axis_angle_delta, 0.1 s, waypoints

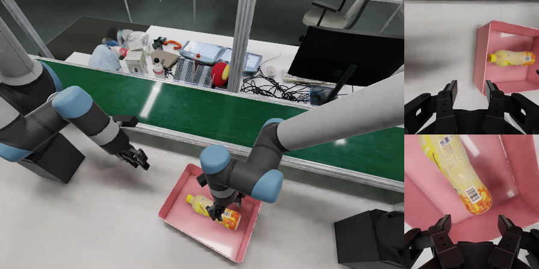R -30 -142 139, -15 -26 -95, 76 -65 6, 70. L 12 181 242, -3 -38 -93, -11 -92 38, 42. Camera -215 -97 844, 55 15 -82, 26 -97 0

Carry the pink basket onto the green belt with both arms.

right position: -0.5 -2.7 1.7; rotation: 0.22 -0.23 -0.95 17.4; gripper: 7.0
left position: 0.0 -2.2 -2.0; rotation: 0.97 -0.07 -0.25 4.4; gripper: 4.3
